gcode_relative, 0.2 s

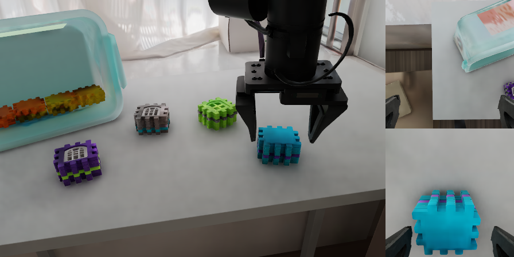R 227 -136 39, 6 -4 -100, -24 -97 3, 70. L 272 363 313, 47 3 -88, 3 -100 -1, 90. Camera -101 6 251, 86 -6 -51, -9 -99 -4

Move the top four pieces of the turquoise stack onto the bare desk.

T1 G91 G1 X-0.3 Y-0.2 Z-6.0 A0.0 B0.1 C0.2 S70.1
